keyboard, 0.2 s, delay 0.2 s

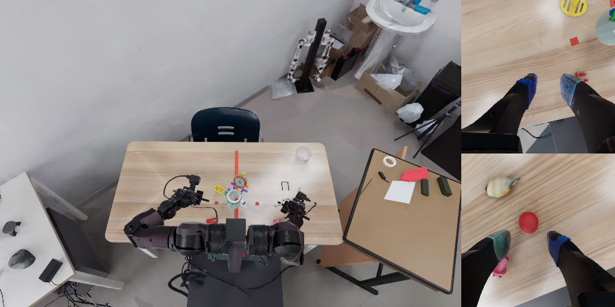R 314 1297 417, 10 98 15, 85 -1 -53, 38. L -162 1153 460, 12 91 40, 96 0 -29, 25. Camera 1337, 0 86 51, 100 0 0

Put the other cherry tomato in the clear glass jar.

R> d1 f4 w1 q1 L> x1
